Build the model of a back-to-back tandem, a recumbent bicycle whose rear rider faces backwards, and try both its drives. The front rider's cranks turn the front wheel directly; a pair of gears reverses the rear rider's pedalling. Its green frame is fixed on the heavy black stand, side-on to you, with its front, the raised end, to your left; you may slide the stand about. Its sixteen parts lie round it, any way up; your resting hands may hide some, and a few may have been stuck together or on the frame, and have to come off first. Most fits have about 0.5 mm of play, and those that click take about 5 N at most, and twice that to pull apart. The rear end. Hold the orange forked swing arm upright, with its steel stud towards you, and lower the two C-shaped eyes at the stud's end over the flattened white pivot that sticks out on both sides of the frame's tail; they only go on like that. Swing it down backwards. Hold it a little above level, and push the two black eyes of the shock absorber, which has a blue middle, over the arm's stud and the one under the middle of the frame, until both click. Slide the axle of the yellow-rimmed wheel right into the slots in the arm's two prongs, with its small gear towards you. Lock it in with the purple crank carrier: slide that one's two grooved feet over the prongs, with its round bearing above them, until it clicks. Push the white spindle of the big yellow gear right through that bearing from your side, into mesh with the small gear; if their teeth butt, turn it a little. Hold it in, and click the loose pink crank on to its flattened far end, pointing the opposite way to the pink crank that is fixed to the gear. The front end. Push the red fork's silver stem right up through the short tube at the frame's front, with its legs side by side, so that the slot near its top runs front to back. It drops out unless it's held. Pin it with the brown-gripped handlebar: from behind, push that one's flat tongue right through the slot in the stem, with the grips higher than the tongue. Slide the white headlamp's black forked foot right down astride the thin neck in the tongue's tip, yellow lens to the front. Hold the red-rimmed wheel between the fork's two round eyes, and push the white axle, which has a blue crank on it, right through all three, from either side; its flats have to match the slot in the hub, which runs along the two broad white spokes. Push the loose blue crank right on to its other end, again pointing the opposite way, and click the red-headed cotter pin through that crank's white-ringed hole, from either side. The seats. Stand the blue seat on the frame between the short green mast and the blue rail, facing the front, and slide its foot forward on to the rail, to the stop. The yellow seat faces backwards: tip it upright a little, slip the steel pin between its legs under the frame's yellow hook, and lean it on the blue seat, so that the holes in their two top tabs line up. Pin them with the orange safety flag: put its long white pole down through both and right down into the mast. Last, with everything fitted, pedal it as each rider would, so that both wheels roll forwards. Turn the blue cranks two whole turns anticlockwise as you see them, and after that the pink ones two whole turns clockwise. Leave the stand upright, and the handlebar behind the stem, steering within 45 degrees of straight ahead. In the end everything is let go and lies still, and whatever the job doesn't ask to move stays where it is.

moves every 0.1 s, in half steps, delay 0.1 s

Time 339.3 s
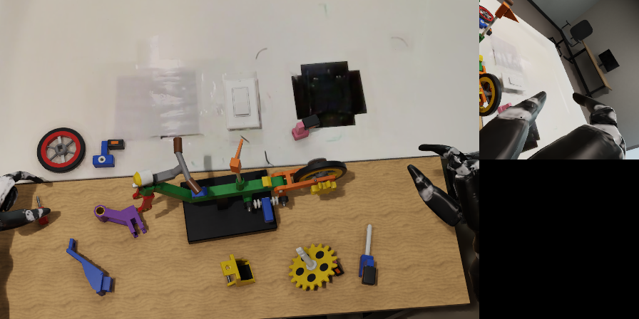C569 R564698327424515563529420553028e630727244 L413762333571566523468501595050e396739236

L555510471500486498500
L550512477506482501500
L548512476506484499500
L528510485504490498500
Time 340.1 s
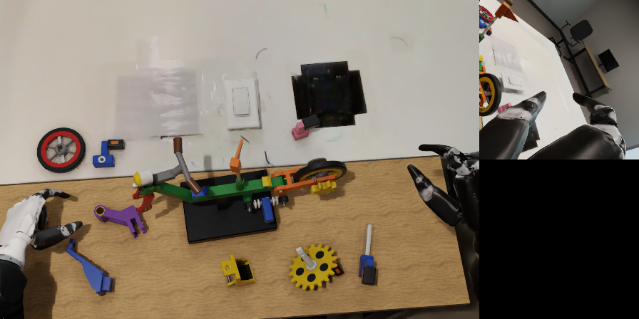C569 R564698327424515563529420553028e630727244 L427766327567567534455499589050e408753229

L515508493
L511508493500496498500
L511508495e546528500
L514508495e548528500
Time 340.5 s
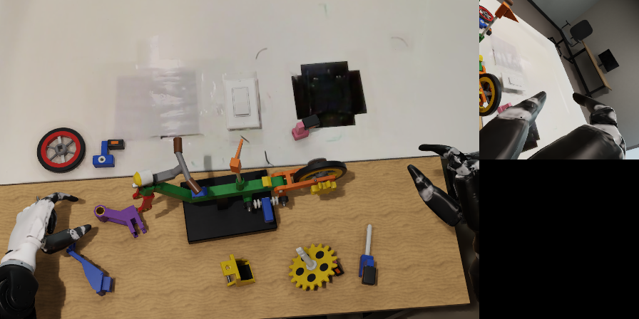C569 R564698327424515563529420553028e630727244 L428768326566567536453499588050e413757229

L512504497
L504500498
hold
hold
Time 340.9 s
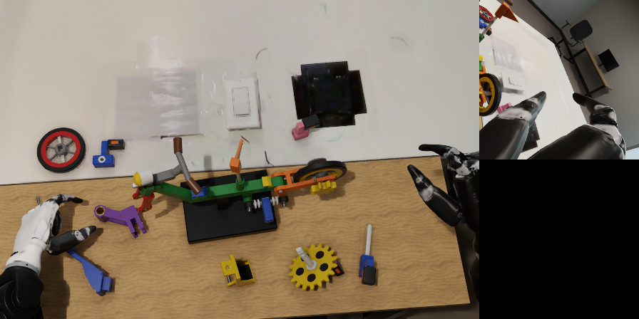C569 R564698327424515563529420553028e630727244 L430768326567565536453500588050e418760229

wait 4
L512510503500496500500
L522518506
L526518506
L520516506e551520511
